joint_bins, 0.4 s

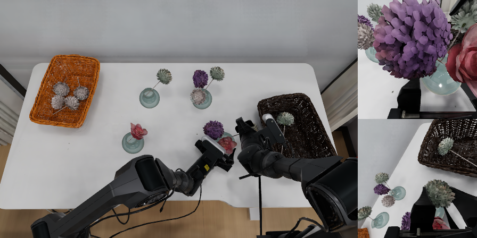R joints 29 100 -32 77 -34 6, 338 -230 126, 68 -21 -71, -67 -56 -48, 51. L joints -63 151 -76 -28 -56 12, 326 -159 30, 73 -61 -31, -64 -77 -1, 80. Camera 3 5 907, 43 0 -90, 2 -100 1

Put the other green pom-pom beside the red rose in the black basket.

121 120 129 133 133 115 73 128 128 128 128 128 128 177
